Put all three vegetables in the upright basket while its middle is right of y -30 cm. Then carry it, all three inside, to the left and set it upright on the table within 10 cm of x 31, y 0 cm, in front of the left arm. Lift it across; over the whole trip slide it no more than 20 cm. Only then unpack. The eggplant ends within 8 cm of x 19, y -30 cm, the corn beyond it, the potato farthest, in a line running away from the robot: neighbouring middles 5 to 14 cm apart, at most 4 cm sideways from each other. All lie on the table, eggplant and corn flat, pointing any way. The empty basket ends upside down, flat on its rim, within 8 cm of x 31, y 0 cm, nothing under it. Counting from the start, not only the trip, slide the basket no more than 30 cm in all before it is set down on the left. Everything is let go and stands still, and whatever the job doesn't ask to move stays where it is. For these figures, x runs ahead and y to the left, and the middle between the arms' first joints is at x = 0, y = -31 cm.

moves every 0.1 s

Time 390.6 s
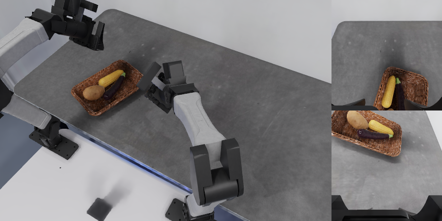C554 R503690393467569564561464571047 L434672446535567565587503451074

R533492486499530512500
R534493485498530512500
R534495483498530512500
R534498479496529512500
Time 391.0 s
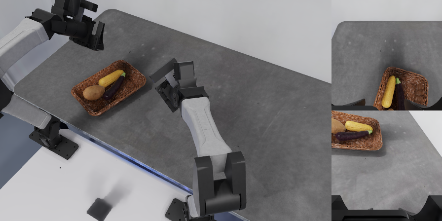C554 R513686391478567571581472552047 L434672446535567565587503451074

R534501476495529512500
R534502476494529512500
R533502475494529512500
R532503475494529512500
